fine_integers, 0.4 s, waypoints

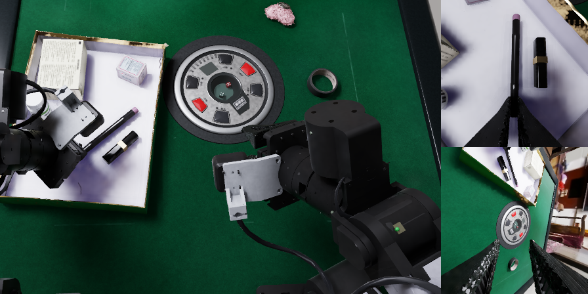R 214 -111 166, 60 41 -69, 70 14 70, 45. L 258 156 21, 30 -39 -87, -73 -68 6, 11. Camera 1 2 704, 36 -12 -93, -4 -99 11
21376,-11096,16599,15659,21534,10794,4502,25777,15566,2054,25969,-11044,6365,1119

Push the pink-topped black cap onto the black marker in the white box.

21021,-11058,16934,15703,21767,10710,4610,27624,16123,2461,26242,-10782,7335,0
